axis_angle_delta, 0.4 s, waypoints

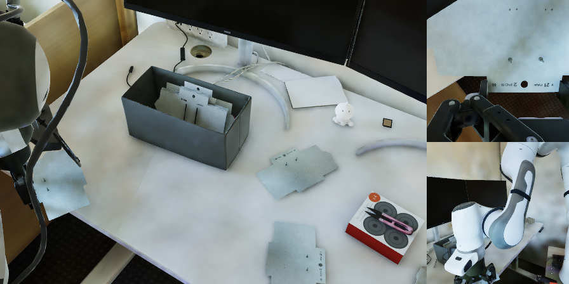R 352 272 59, 0 -5 -100, -67 -74 4, 79. Camera -72 -336 915, 62 25 -74, 38 -93 0

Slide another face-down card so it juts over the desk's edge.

position: 0.6 3.5 -3.0; rotation: 0.26 0.02 0.97 11.2; gripper: 6.7
